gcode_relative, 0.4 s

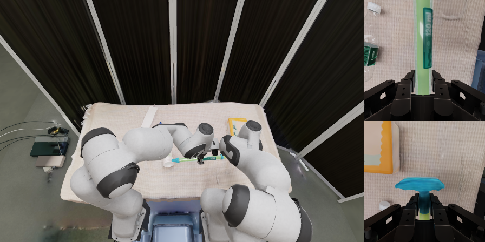R 306 -345 161, 0 0 -100, -99 -14 0, 17. L 275 -130 159, 0 0 -100, -99 -14 0, 25. Camera -174 -37 1191, 57 2 -82, 6 -100 2

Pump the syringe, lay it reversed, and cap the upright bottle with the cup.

T1 G91 G1 X-0.3 Y-1.5 Z0.1 A-0.1 B0.0 C0.0 S50.5
T2 G91 G1 X0.3 Y0.7 Z-0.3 A0.0 B0.0 C0.0 S0.0
